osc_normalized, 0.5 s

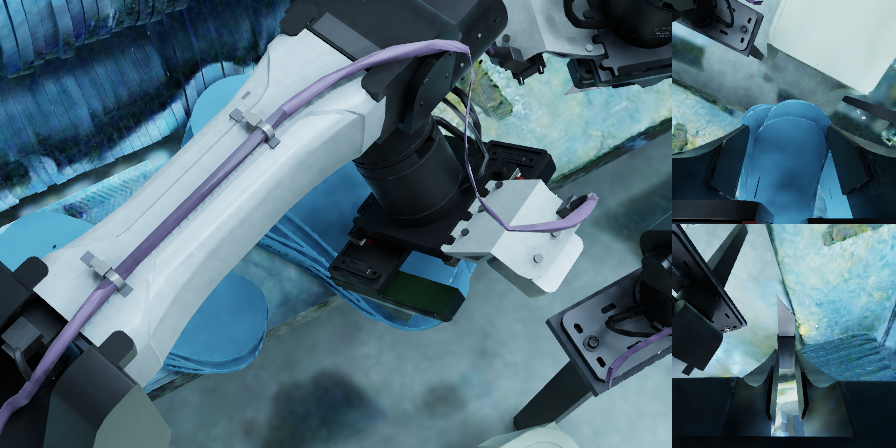R 152 -321 194, 9 1 -100, 96 -27 8, 17. L 90 -96 173, -52 -25 -82, -44 90 1, 86. Camera -80 89 804, 34 -19 -92, -48 -88 1

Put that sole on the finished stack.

[0.000, 0.000, 0.000, 0.000, 0.000, 0.000, 0.74, 0.057, 0.024, 0.001, 0.010, 0.004, 0.036, -1.00]
